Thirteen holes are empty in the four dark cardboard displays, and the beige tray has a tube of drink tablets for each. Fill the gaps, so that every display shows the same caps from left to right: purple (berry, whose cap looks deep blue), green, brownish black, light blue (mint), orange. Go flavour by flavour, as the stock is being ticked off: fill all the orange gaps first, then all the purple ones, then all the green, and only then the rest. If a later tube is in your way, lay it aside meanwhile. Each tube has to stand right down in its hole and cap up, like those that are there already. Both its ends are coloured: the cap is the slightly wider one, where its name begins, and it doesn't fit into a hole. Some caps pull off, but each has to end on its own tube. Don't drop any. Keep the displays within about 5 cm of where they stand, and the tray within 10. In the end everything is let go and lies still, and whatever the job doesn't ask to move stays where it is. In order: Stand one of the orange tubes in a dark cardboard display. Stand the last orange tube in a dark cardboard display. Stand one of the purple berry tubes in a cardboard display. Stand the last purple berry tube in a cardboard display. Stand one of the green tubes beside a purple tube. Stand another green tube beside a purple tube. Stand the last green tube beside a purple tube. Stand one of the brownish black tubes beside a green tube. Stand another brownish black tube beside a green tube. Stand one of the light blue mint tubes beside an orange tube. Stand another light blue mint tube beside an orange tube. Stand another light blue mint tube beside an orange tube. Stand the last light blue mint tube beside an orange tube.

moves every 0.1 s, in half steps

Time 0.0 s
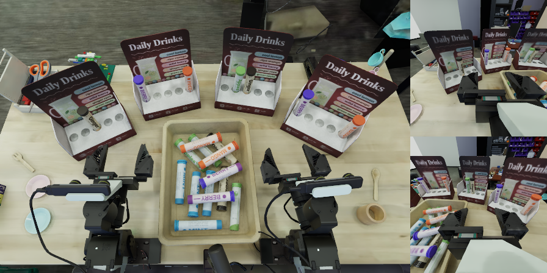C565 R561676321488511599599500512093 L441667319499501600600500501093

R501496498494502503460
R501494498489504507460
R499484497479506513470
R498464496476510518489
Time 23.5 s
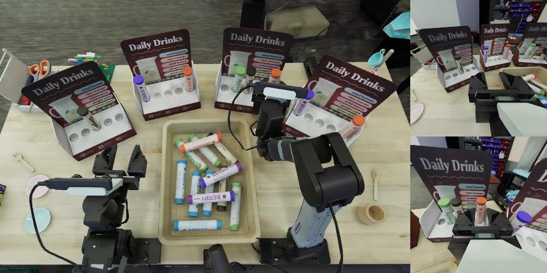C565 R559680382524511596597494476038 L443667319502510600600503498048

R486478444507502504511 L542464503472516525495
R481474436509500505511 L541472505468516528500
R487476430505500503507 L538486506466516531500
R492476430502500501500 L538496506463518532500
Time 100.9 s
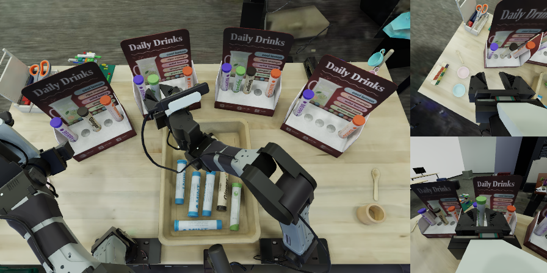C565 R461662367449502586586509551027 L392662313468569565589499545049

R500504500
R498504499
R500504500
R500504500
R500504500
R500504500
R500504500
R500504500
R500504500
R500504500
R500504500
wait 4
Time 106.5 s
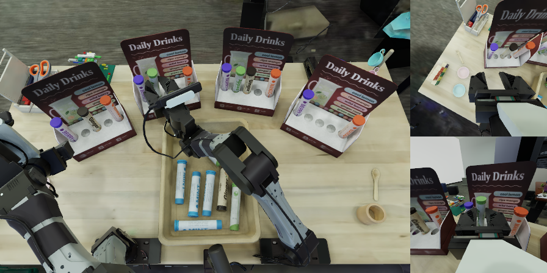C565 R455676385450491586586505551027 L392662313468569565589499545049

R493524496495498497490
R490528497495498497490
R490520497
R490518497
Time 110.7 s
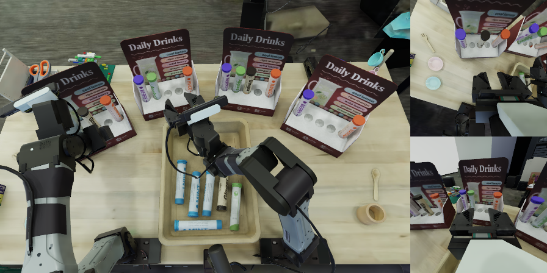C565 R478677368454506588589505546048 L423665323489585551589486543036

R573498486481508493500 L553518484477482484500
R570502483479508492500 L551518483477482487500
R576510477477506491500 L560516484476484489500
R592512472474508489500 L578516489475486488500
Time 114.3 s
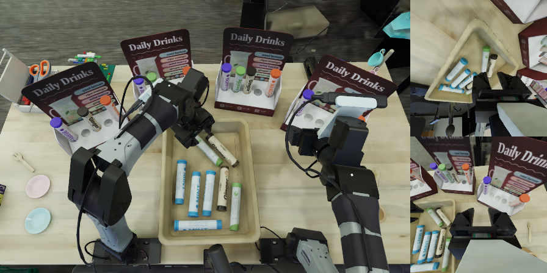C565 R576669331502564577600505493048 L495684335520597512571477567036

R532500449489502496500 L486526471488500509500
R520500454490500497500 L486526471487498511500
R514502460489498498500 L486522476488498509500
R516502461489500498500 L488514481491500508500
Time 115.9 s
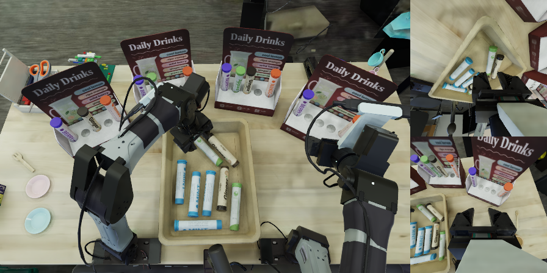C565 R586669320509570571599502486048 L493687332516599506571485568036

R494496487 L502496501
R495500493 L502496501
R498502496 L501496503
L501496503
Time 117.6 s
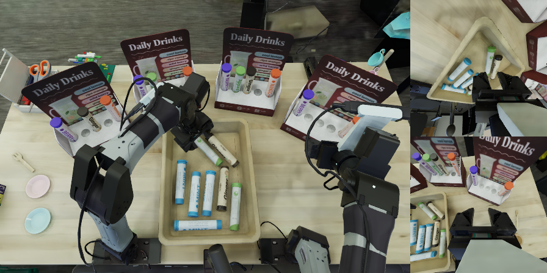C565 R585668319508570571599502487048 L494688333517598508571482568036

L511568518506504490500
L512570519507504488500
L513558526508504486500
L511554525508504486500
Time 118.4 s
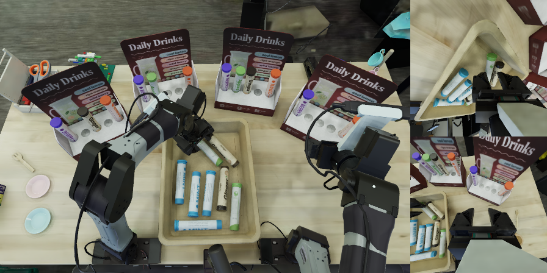C565 R585668319508570571599502487048 L496700336525596514570472566036

L501540505500504496500
L499538502
L498542499498504496500
L496546495498504496500
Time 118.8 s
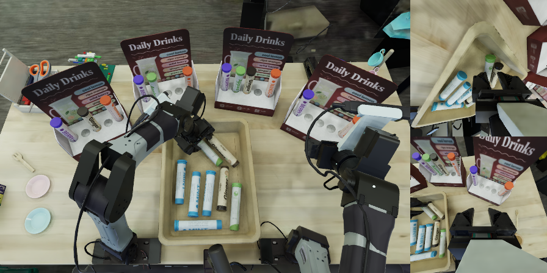C565 R585668319508570571599502487048 L496701337527595516570469564036

L496544495
L496538495
L498530496
L498530496
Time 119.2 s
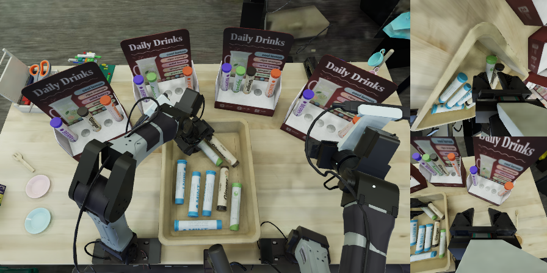C565 R585668319508570571599502487048 L496703337527595517570468564036

L497530494
L497530494
L497528494
L498518496
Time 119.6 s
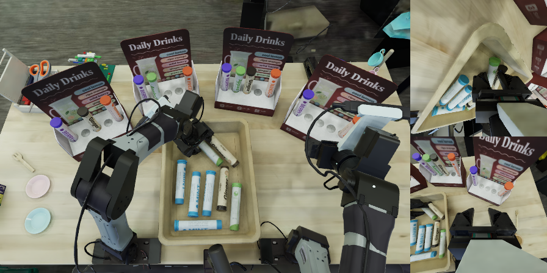C565 R585668319508570571599502487048 L496706337528595515571469564036

L498506499
hold
hold
hold
hold
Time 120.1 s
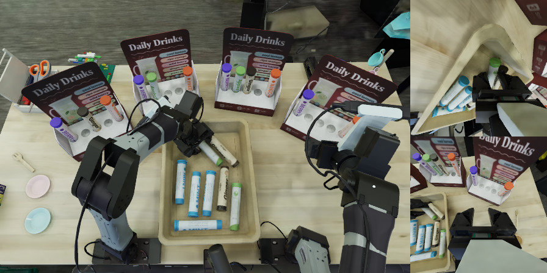C565 R585668319508570571599502487048 L496706337528595515571469564036

L499500497499500502475
L499500497499500502475
L499500497499500502484
L499500497499500502484
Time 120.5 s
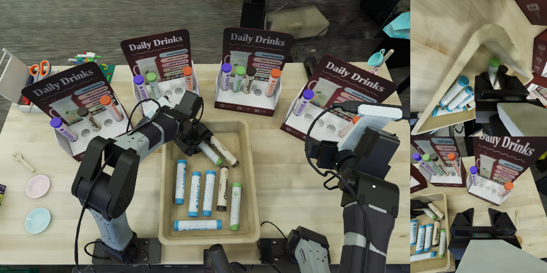C565 R585668319508570571599502487048 L496706337528595515571469563027

L499500497499500502485
R492510498493502500486 L501470503503500499490
R481518496486504501486 L502440508506500497490
R481520496483504502492 L501432510506500497490
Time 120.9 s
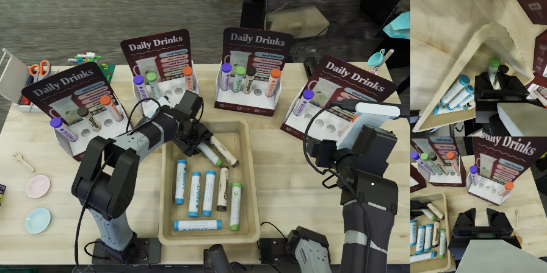C565 R584669320508572569599501487036 L495706336527595513571471564027

R456522484476504502500 L496406511513500498490
R441522470468506500500 L488386509517498498490
R446520469472504500500 L488398509517498498490
R450522459469508498500 L479414500516498500490
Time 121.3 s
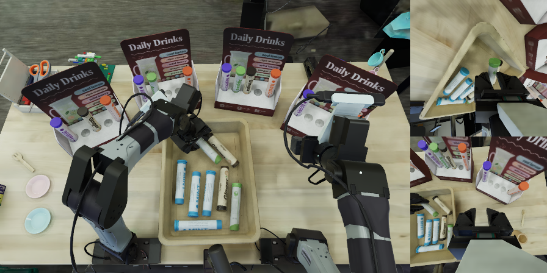C565 R574669320505578562600500492035 L494695336527595516571469563027

R451528449465512496500 L469438489515500502490
R440526447465510496500 L465448484512500503490
R438528443464512495500 L452446491518502501490
R445532438461516491500 L446442501523502500490
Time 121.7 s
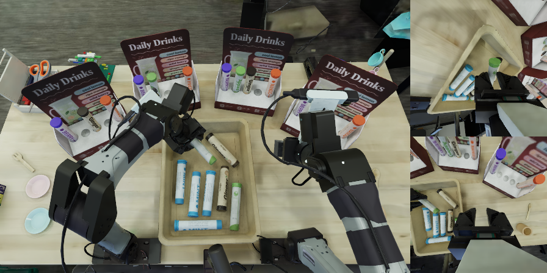C565 R561671315504586551600499493035 L489690333526594520571467562027

R444534437460516489500 L439440509526504499490
R473528447469516489500 L458450513522504499490
R476524445473518487500 L459454515528504500490
R471522442472516484500 L456458512533506498490
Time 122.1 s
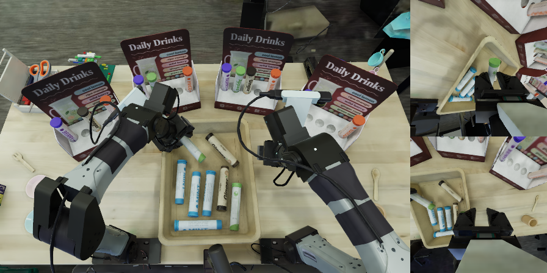C565 R551674310507592538600496491035 L480685333526593527572463559027

R451524437469512482500 L445454515540506498490
R472522449475512483500 L461450524537504496490
R481520445476514482500 L469444533542506499490
R477516440477514480500 L472446532543506502490
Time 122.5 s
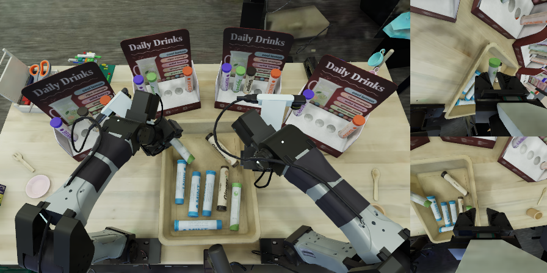C565 R540676305511595528599492490035 L472682332526589537573457553027

R461518436475510479500 L462446526546504504490
R478516446479508481500 L470446529540502502490
R484518444480512479500 L466434527543500506490
R477516436476512477500 L461424524542500511490
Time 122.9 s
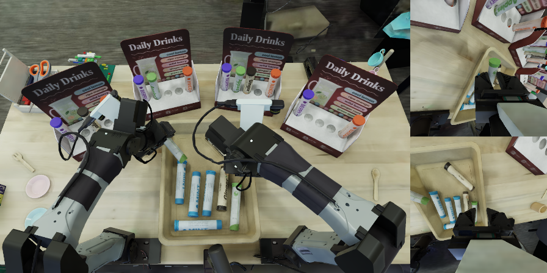C565 R530678300515597521599487489035 L467679331524585548574452547027

R460518429475510476500 L448416514545498514490
R459524423473508475500 L435414509548496521490
R469524422471510474500 L426422501545494526490
R490516434475510476500 L436438502537494524490
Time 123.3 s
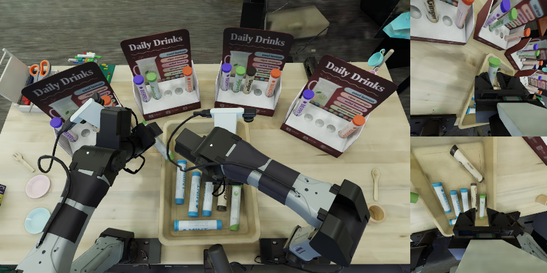C565 R517682293520597511598481490035 L457670329515577562578452541027

R504516445479510476500 L430446501535494527490
R518514453481508477500 L423454497535492532490
R526512459482506478500 L429460496531492530490
R531514467484504479500 L425454498536492534490
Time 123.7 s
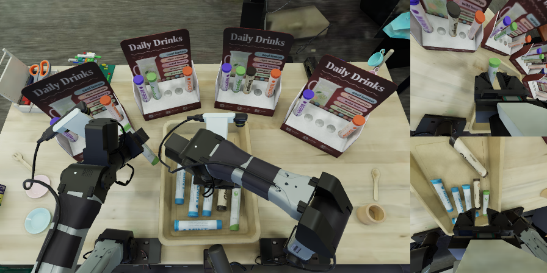C565 R514685290522597505597478487035 L447669325503573569582459539027

R538516474486502480500 L420450498536490537490
R539514476488500481500 L430454501534492533490
R539512476488500481500 L424450500535490536490
R540510475488500481500 L418448501537488540490
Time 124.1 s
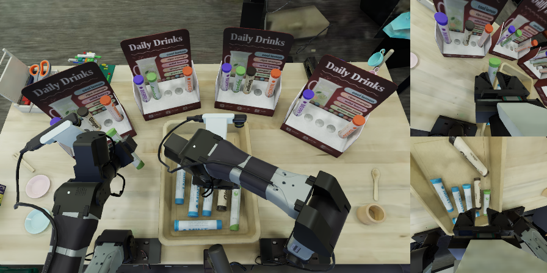C565 R513685290522597504597479487035 L436669321489567574586470540027

R540510475489500480500 L433450505534490533490
R542510476489498480500 L427446502536488537490
R542508476489498480500 L422440503538488543490
R539506476489498482500 L436442507535490536490
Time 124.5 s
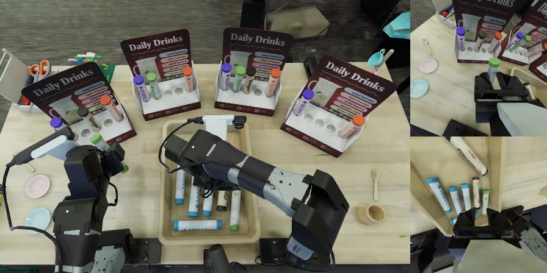C565 R515687289525597502596475488035 L426670317475558577588481543027

R532500481492498486500 L433438508535488539490
R523496488496498491500 L428432509538488543490
R513496494499500495500 L415434511539484548490
R508498498 L412428516542484552490
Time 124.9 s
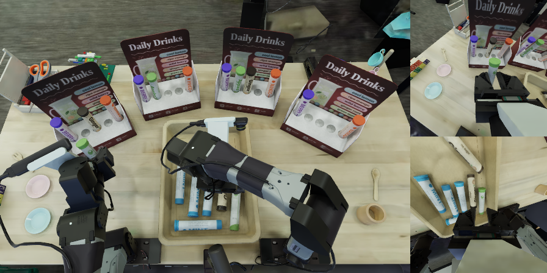C565 R518686287530595499595470489035 L415671315461548578587492549027

L439420525538490543490
L449414540539494536490
L456412548539496532490
R498498503 L457420547538494526490
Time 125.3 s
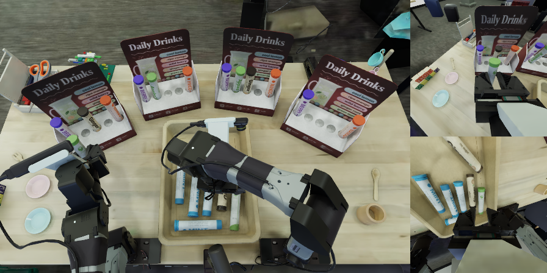C565 R518687287530595499595470489035 L408670318452538579586501551027

L468424544536496521490
L476418542536498518490
L480416539537500517490
L480418535535498516490
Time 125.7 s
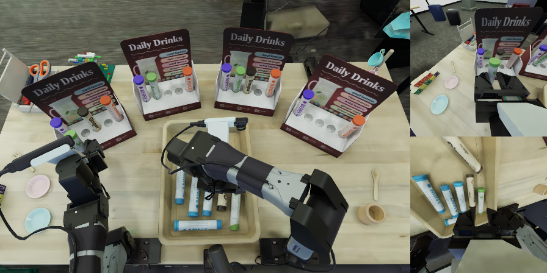C565 R519686287531595499595470489035 L405670323451534580586503552027

L485424530531500514490
L487428530530500513490
L490432529528500512490
L490432529529500510490
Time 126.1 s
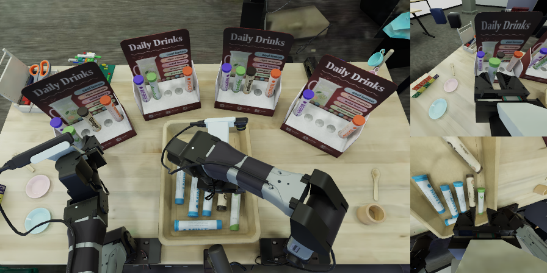C565 R519686287531595499595469489035 L404670326450532580585503552027

L490432525529500510490
L493430519529500510490
L494430515529500510490
L495432513526500511490
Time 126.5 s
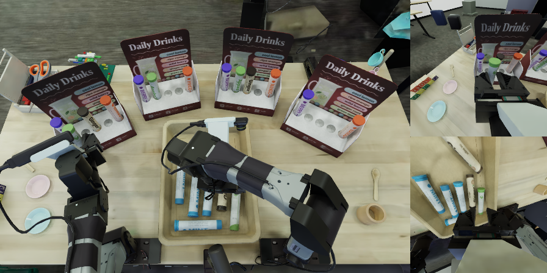C565 R519686287531595499595469489035 L404669327450530581585502552027

L496436511525500510490
L496438511523500509490
L497442510521500508490
L498448508519500507490
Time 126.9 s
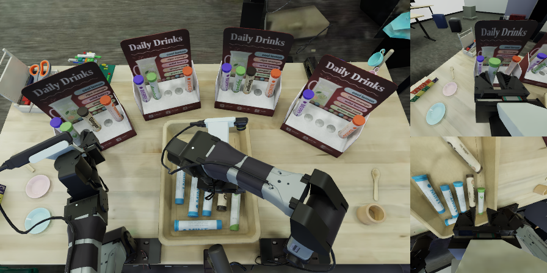C565 R519686287531595499595469489035 L403666328450526582585501552027

L498458508515500506490
L497470505511500504490
L498482503506500501490
L499492502
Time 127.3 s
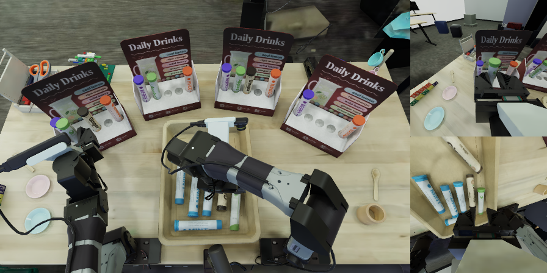C565 R519686287531595499595469489035 L403662328449520584585500552027

hold
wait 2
L496502507502500501490
L493506512503500502490
L487516527507500504490
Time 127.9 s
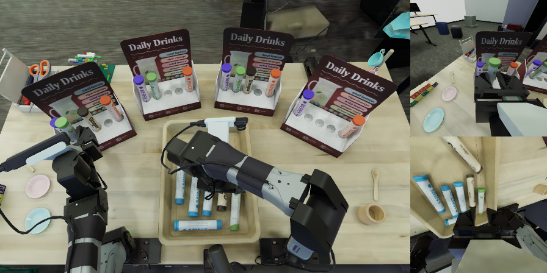C565 R518686287530595499595470488035 L402661330449518584585500552027

L482528536510502506490
L479538541512502507490
L480534539516502509490
L488510528516502509490
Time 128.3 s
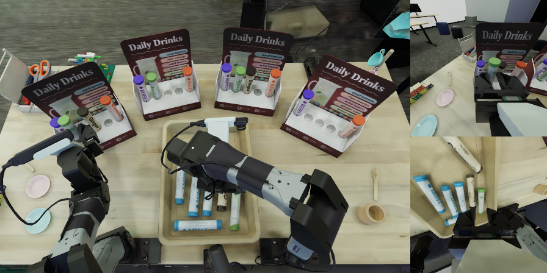C565 R518686287530595499595470488035 L398670336448517584585500553027

L490492525519502511490
L491486520521502512490
L491502520516502509490
L496510511508502507490
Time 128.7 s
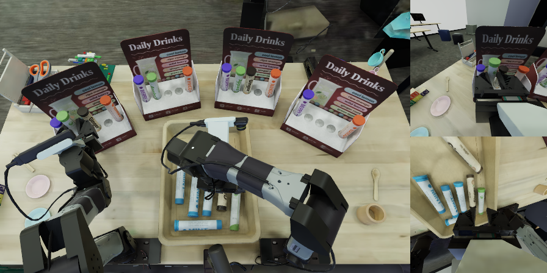C565 R518686287530595499595470488035 L396670340447508584585499553027

L499506509508502507490
L499506506506502506490
L498516508504502505490
L498520508
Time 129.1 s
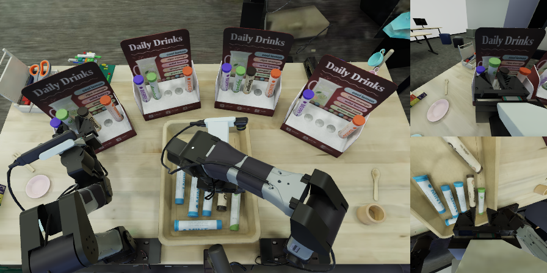C565 R518686287530595499595470488035 L395670342447504585585499553027

L498518508502502504490
L498514511
L499510506
L501506505
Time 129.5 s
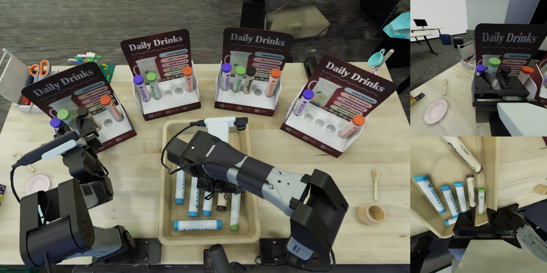C565 R518686287530595499595470488035 L394672343447503585585499553027

L502502504
L502506504
L503510502
L503512502
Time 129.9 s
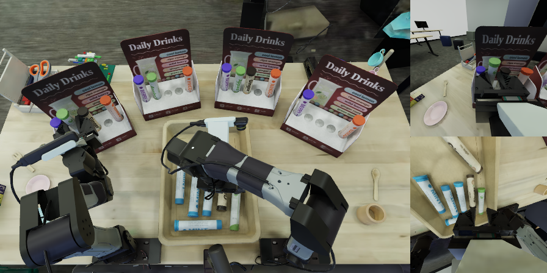C565 R518686287530595499595470488035 L394671343447501585585499553027

L503510502
L502508501
L502504501
hold
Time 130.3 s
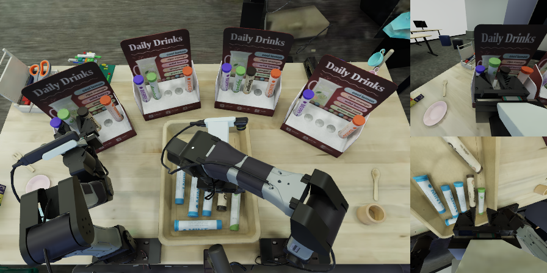C565 R518686287530595499595470488035 L394672344448502585585500552027

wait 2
R504512505498500499500 L499504502
R507524508496500500500 L497506505
R517550514493502500500 L497510505
R529574517487502499500 L498506503500500500490
R526566511488500497500
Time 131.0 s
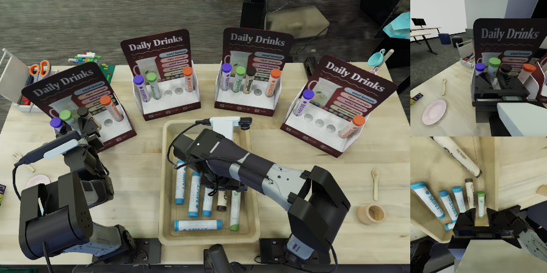C565 R521692290529596498594471485035 L394675344448504585585500552027

R518566508487498499500 L499496502503500499490
R513566505486498501500 L499500502
R517566498485498498500 L499502502500500500490
R519560495485498498500 L499506502
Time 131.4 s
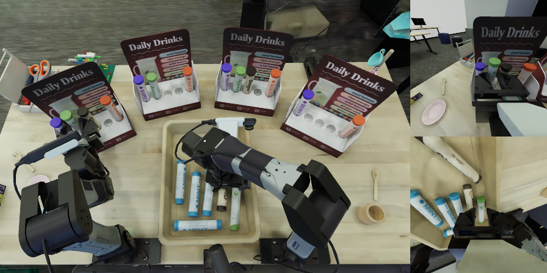C565 R523698292528596495595471485035 L394675344448505585585500552026

R516554493485496498500 L497506501498500499490
R512544491487496499500 L497506501
R513540489485498498500 L496510502497500498490
R514538487486498496500 L497516505
